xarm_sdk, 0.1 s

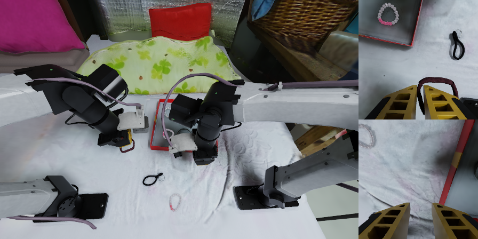R 115 -88 97, -2 2 -100, 100 5 -2, 26. L 162 138 134, 6 -31 -95, -99 -12 -3, 6. Camera -86 4 542, 62 -6 -78, -6 -100 4
right.set_servo_cartesian([115.5, -88.3, 96.8, -178.9, -1.5, 92.8])
right.set_gripper_position(232)
left.set_servo_cartesian([161.8, 138.3, 134.4, -178.4, -18.1, -83.8])
left.set_gripper_position(56)

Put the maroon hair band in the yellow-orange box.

right.set_servo_cartesian([57.0, -43.2, 83.9, -178.5, 0.7, 118.5])
right.set_gripper_position(239)
left.set_servo_cartesian([191.7, 207.2, 119.7, -180.5, -15.2, -56.2])
left.set_gripper_position(0)
